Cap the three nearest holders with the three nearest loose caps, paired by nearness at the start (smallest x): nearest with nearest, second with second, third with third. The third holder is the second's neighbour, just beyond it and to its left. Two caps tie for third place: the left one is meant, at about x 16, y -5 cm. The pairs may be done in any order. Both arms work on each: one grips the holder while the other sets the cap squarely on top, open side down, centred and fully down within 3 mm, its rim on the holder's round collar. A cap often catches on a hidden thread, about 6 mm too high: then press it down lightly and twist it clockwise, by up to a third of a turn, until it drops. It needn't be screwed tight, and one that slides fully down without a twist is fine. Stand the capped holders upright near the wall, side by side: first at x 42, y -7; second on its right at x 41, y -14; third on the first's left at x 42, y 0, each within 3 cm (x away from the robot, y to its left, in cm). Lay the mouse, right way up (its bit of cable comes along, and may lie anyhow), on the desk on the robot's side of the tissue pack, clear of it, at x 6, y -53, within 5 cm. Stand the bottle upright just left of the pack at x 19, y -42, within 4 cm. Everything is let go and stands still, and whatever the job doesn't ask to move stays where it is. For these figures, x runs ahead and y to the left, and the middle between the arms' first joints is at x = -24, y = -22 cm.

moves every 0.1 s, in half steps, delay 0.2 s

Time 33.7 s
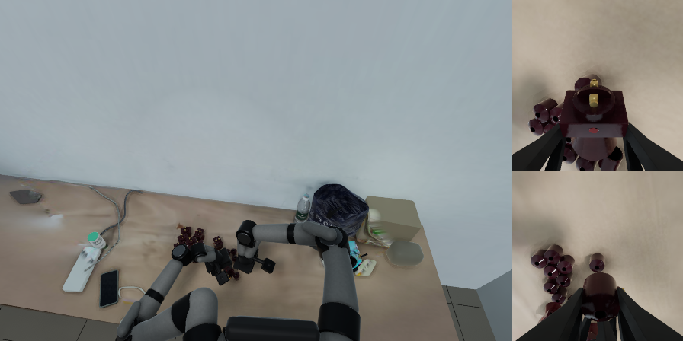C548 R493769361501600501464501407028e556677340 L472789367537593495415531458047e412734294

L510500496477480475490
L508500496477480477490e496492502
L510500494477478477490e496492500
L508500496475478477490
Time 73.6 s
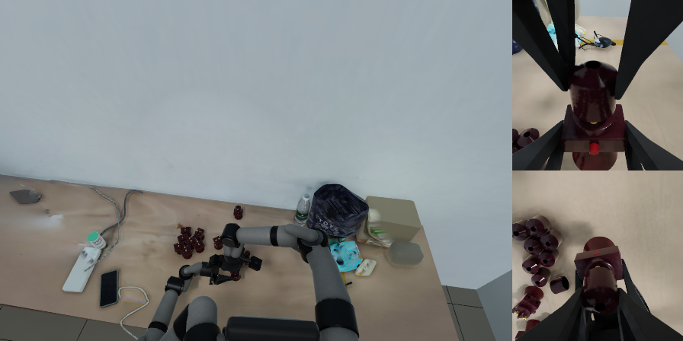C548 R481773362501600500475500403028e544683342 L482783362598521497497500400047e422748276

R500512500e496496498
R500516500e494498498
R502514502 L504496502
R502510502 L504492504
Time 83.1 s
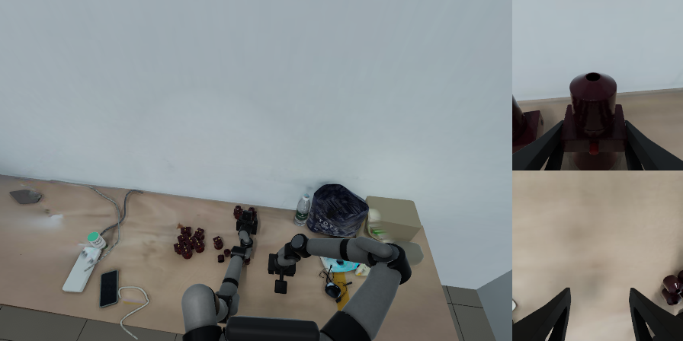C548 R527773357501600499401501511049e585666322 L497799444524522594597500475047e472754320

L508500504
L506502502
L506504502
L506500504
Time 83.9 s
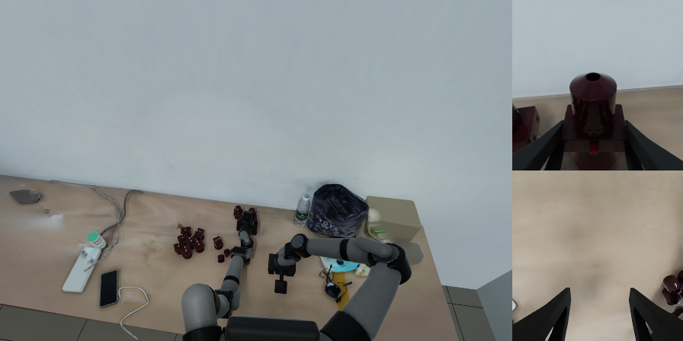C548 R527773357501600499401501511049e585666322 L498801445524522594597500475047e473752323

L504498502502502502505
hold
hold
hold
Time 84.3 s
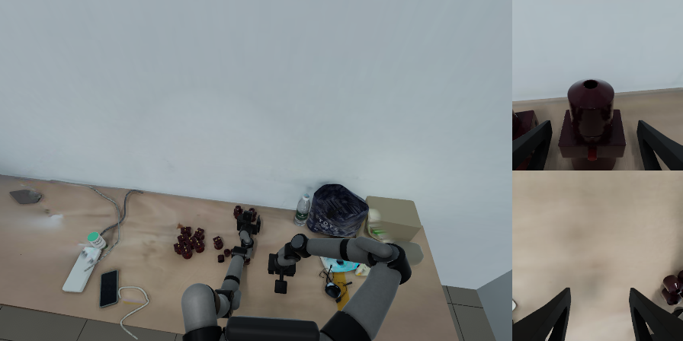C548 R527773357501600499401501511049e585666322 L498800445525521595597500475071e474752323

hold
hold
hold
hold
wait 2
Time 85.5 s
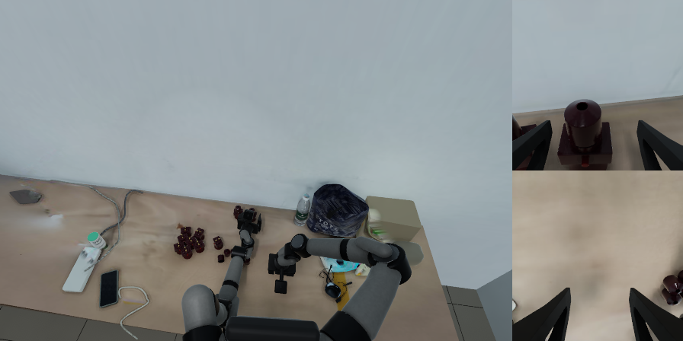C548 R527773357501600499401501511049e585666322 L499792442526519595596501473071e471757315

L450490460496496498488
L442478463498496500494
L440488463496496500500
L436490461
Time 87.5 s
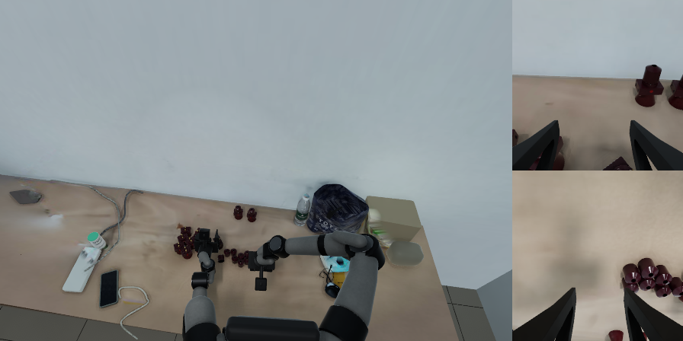C548 R506777364499599511400498503040e574673333 L450781410505521598600501494059e455766276

R431514527512492499500 L440504453500484498500
R451508514508494500500 L466510467498490496500
R455508516508496500500 L467506469500490498500
R447512522510494498500 L454502462502486498500
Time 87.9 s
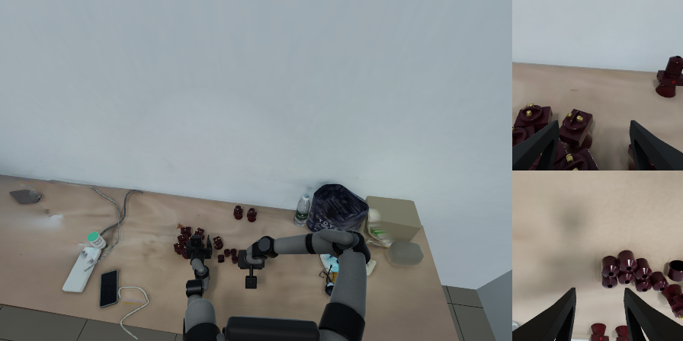C548 R497779369499599517400499500040e567677337 L440782403497521598600501503059e456765270

R429512527512492499500 L440504451500482498500
R449508512508494500500e469526513 L466508467498490496500
R453510514510496500500 L477510469500490496500
R445514525512496499500 L472514461502486496500
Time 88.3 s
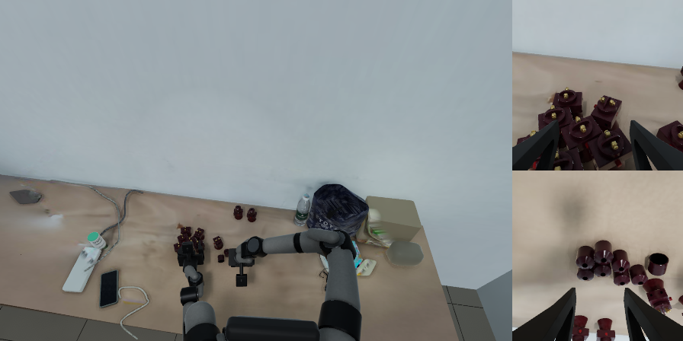C548 R486781373498597522400499496040e559681340 L431783396488521597599502511059e457765265

R427514525512494499500 L462518450500482498500
R425518519510492500500 L481534445500482498500
R433524517508494500500 L498534450502482498500
R447526512506496500500 L508540456500484496500
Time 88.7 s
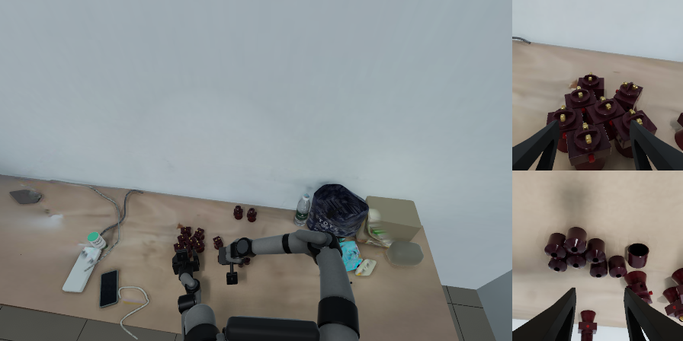C548 R476784378497596529400500493040e551687342 L425786388479521596598501521059e461765260

R464516504 L503528472498490498500
R474516501 L501512488
R478520505502498500500 L500504496
R480522505
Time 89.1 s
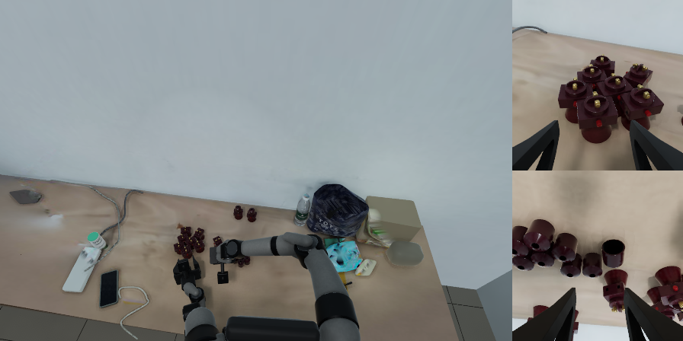C548 R467788381497595533400500491040e543693342 L425791381472521594596500529059e465764256

R480518499 Le516502501
R484514499 Le518502501
R486512499
R488510499
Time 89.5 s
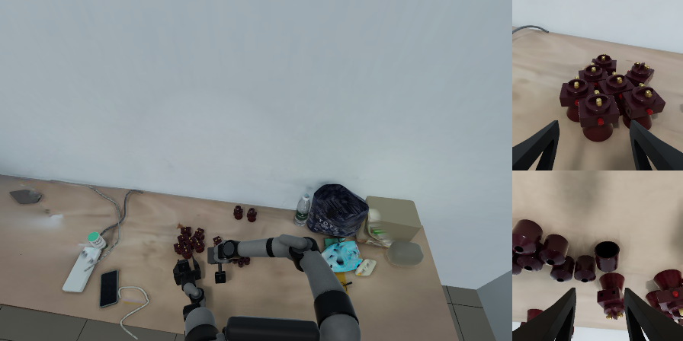C548 R465791383497594533400500492040e539696342 L425791381471521593596500530059e466764256

R488510499502496500500
R488510499
R488512499
R490508498
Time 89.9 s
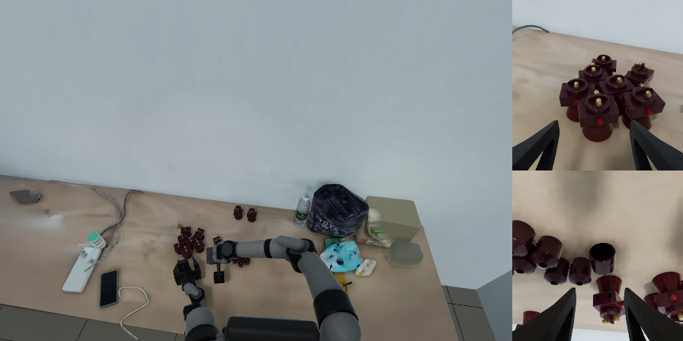C548 R463793383497594534400500492040e538698342 L425791381471521594596499530059e467764256

R494504496
R494502496
R496502496
R496502496
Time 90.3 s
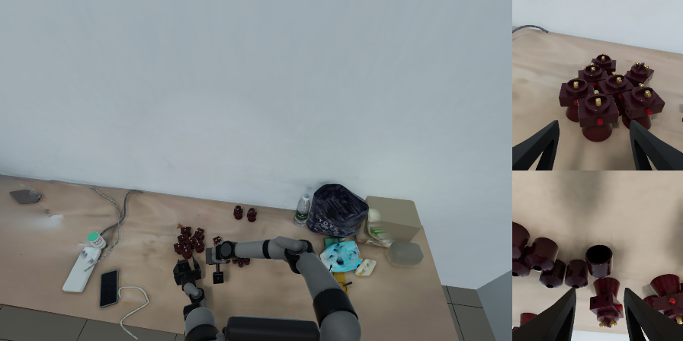C548 R462794383497594534400500491040e536699342 L425791381471521594596500529059e467764256

R496502496
R496500498
hold
hold
hold
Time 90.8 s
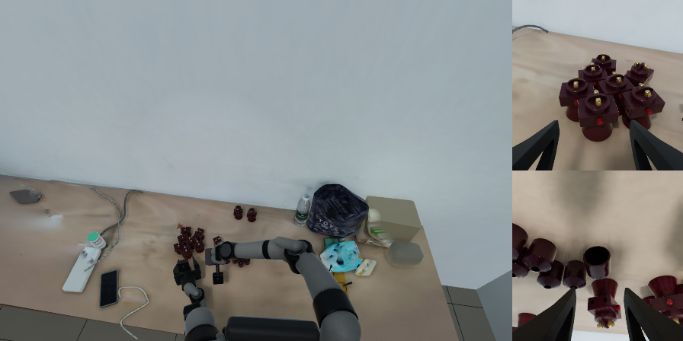C548 R462794383497594534400500490040e536699342 L425792381471521594596500529059e467764256

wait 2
R502514504
R502528508500498500500
R504548510500496500500
R503556514500494500500
R501550512
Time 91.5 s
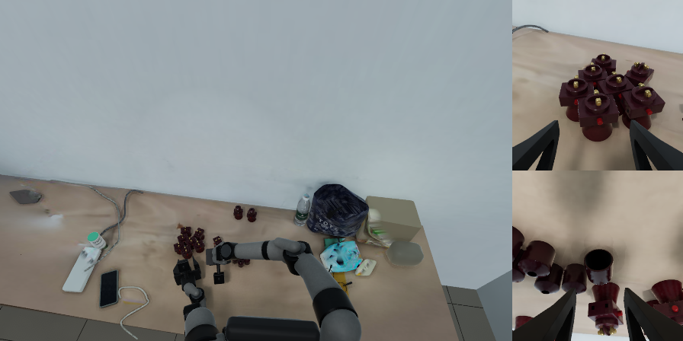C548 R462798385497594535401500489040e535701341 L425792381471521594596500529059e467764256

R494538508
R490524502
R492518500
R496508500
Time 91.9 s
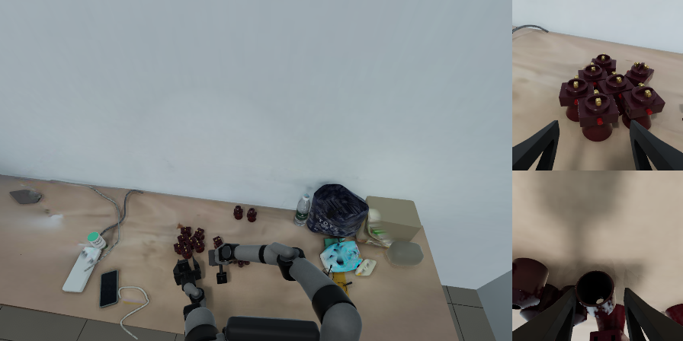C548 R463807388496594535401501487040e531707339 L425792381471521594596500529059e467764256

hold
R498500498498500500460
R498500498498500500460
R498500500500500500473
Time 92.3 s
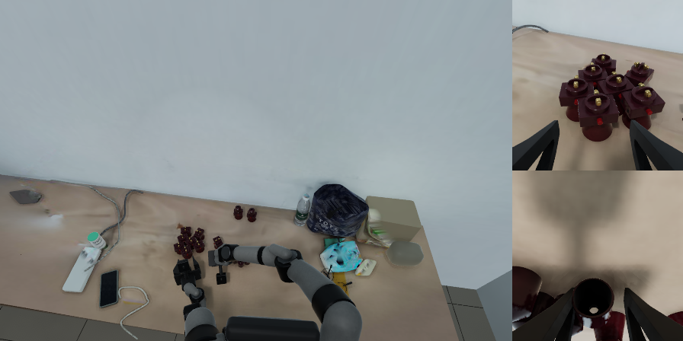C548 R463809388496594535401501487040e529709339 L425792381471521594596500529059e467764256

R498500500500500500473
R498500500500502500473
R502492494
R501484488
R503466476
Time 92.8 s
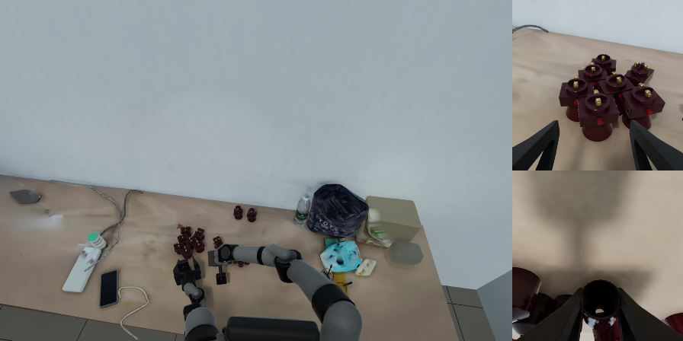C548 R462809387496594534401500486028e529708339 L425792381471521594596500529059e467764256

R515454477
R520472489
R520492507
R519502511
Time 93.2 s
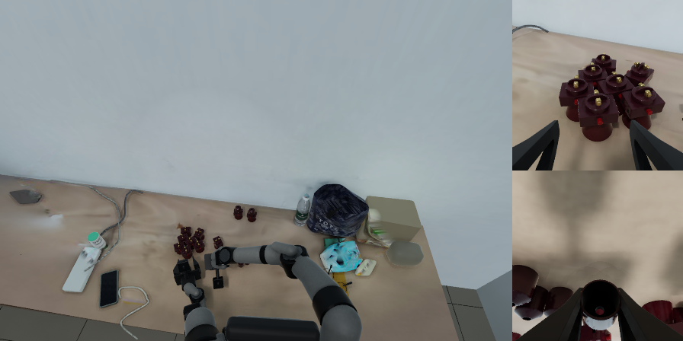C548 R460803381493594533401498485028e533705340 L425792381471521594596500529059e467764256

R514500507
R512500507
R512500507
R508502504
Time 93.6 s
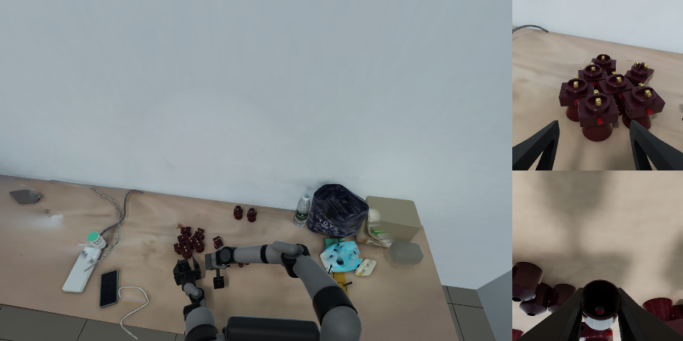C548 R460802381494594533401499485028e534704341 L425792381471521594596500529059e467764256

R506500502
hold
hold
hold
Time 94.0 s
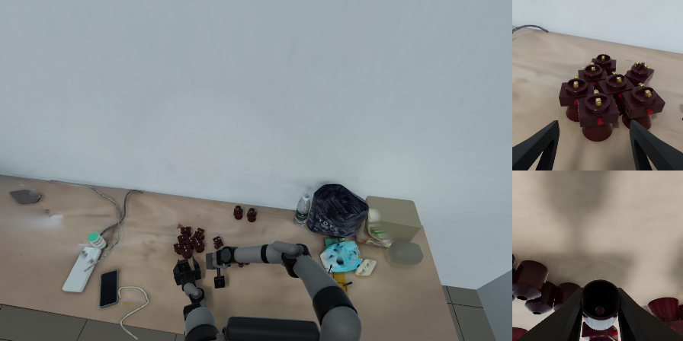C548 R462802382495594534401500487028e534704341 L425792381471521594596500529059e467764256

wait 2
R504498492500506500490
R507496484500516500490
R521496471498528500490
R530498465500536500490
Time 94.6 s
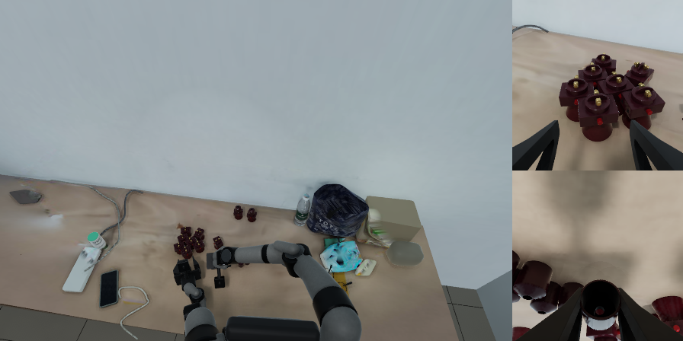C548 R463802381497594534400500491028e536704341 L425792381471521594596500529059e467764256

R544502464500538500490
R550506464500538500490
R554508465498538500490
R554508463498538500490
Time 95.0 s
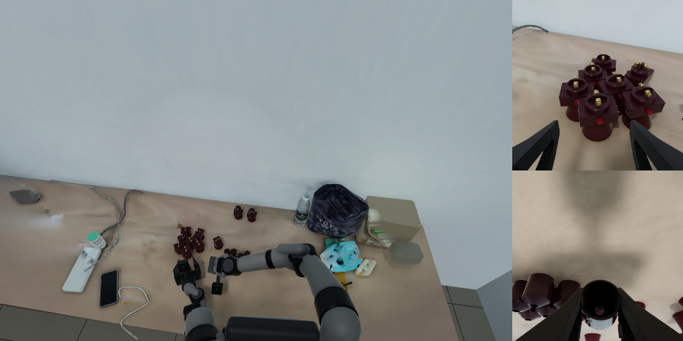C548 R469801374505594534401500516028e541704341 L425792381471521594596500529059e467764256

R552508464498540500490
R552510460498540500490
R550508460498538500490
R550508460498538500490
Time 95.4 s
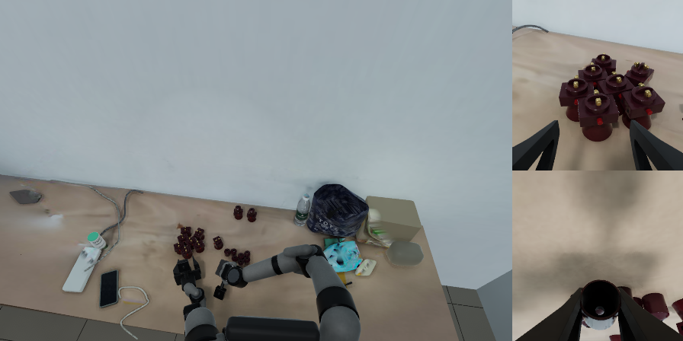C548 R480801368515594532410500543028e546706341 L425792381471521594596500529059e467764256

R548510462498538502490
R544512462498534502490
R527510475498520500490
R509518486498508500490
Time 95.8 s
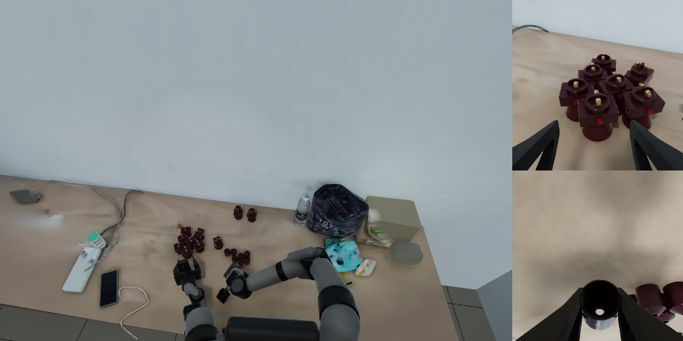C548 R489802362522594528423499564028e550709340 L425792381471521594596500529059e467764256

R502526492500506502490
R500528494
R496522496
R488508503
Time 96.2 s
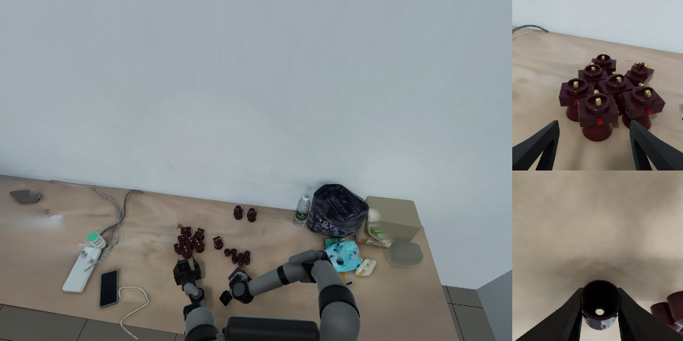C548 R495806358526594523431501573028e551712339 L425792381471521594596500529059e467764256

R488502501
R488500503502496502518
R488500503500496502518
R488500503502498502516
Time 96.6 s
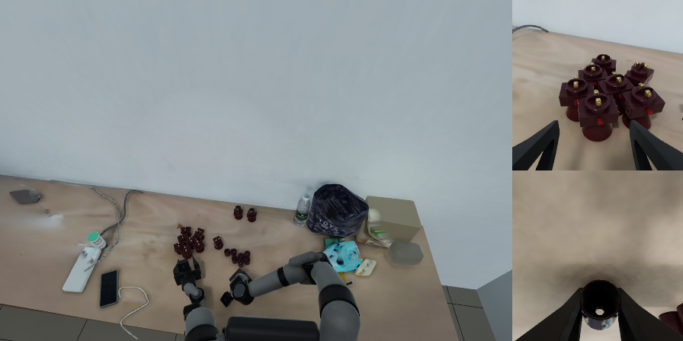C548 R495808358526594522432502574028e551714339 L425792381471521594596500529059e467764256

R490500502
R492500500
R494500502
hold
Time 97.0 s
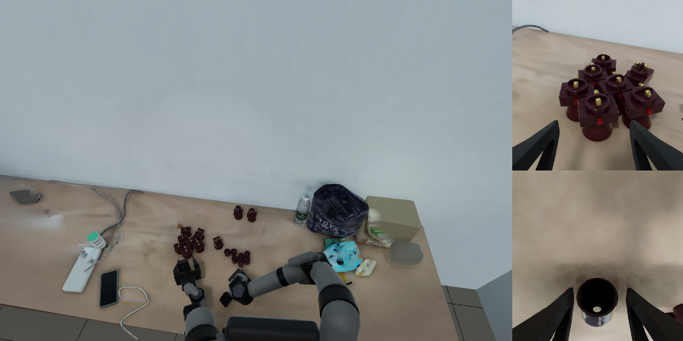C548 R494808358526594522432502573044e551714339 L425792381471521594596500529059e467764256

R498498500494500506500
R498498500489500513500
R504498500479500521500
R512502497473502525500
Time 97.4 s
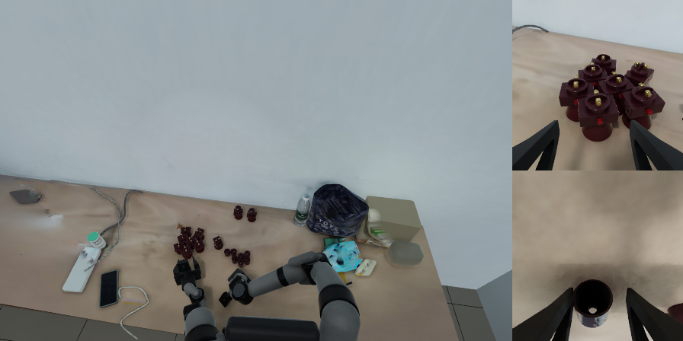C548 R493808358523595522431500572044e553714338 L425792381471521594596500529059e467764256

R516500499471504527500
R514500497471504525500
R510500496471502527500
R508498494469502529500
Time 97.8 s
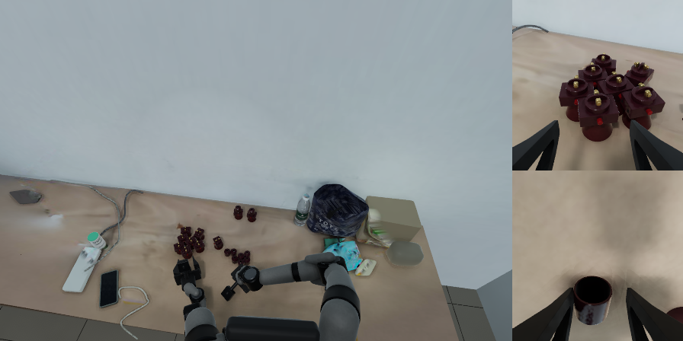C548 R493807359504600505430499572044e565715337 L425792381471521594596500529059e467764256

R510498496469502527500
R510498500471502527500
R508500500471502527500
R512502499471504527500
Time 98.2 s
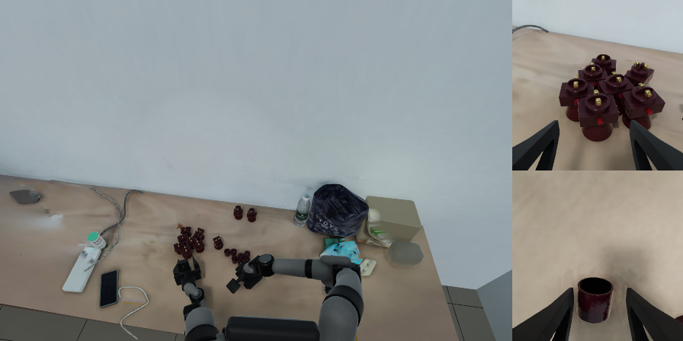C548 R492806358484597484430500571044e574716333 L425792381471521594596500529059e467764256

R512504499471502527500
R510504500469502527500
R512504497469502525500
R510502496469500527500
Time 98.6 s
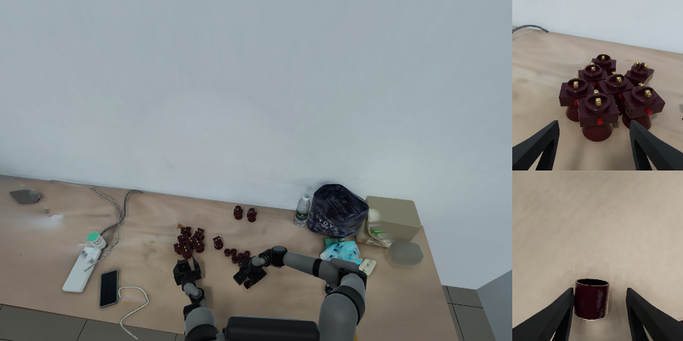C548 R492805359463587468430498572044e578720330 L425792381471521594596500529059e467764256

R508502496469500527500
R504500498469500527500
R496496496469498529500
R496496496471498531500
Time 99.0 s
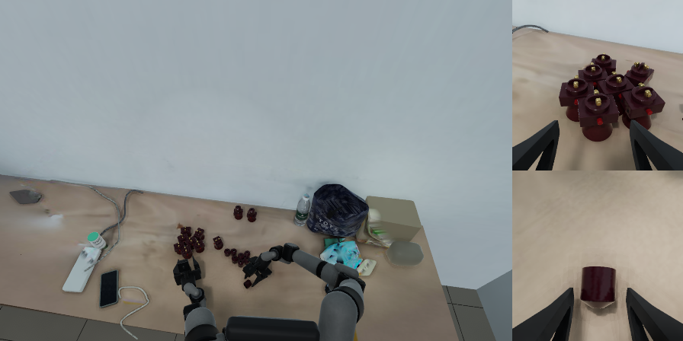C548 R495806360450573454431499573044e578726328 L425792381471521594596500529059e467764256

R494498494483500519500
R494498492492500506500
R494492498
R496492500
